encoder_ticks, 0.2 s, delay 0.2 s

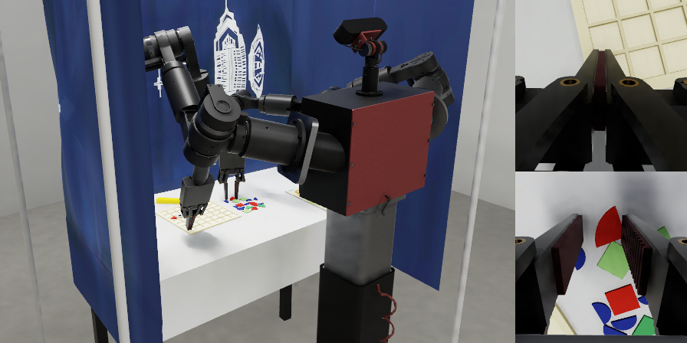R joints -20 95 96 -25 2 83 51, 616 -77 17, 12 -5 -99, -43 -90 -1, 30. L joints -41 73 66 -114 128 -23 46, 489 194 23, 45 -10 -89, -22 -97 -1, 0. Camera -997 1147 850, 72 -60 -34, -64 -77 0
1824,3125,3145,1762,2065,2993,2632,30,1584,2879,2801,750,3506,1785,2566,0

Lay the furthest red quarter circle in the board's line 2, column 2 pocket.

1820,3126,3146,1755,2062,2996,2631,26,1584,2881,2804,751,3503,1790,2569,0
